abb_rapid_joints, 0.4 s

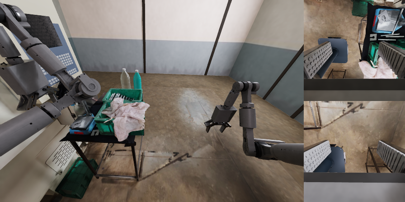R joints -60 79 118 -106 20 141 -2, 496 -415 89, -1 -1 -100, 1 -100 1, 81. L joints -14 99 -139 -94 109 149 -10, 398 434 333, -1 0 -100, 100 4 -1, 81. Torso joints 26. Base. Camera 57 1 629, 82 -1 -57, 0 -100 2
T_ROB_R: MoveAbsJ [-60.2,79.1,118.5,-105.8,19.8,141.2,-1.6], vmax, fine, tool0;
T_ROB_R: g_MoveTo 80.6;
T_ROB_L: MoveAbsJ [-14.4,99.2,-139.2,-93.6,109.4,149.4,-9.9], vmax, fine, tool0;
T_ROB_L: g_MoveTo 80.6;
Set_torso [26.0];
Set_base [0.0,0.0,0.0];

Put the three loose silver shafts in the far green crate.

Set_base [13.1,-14.7,0.0];
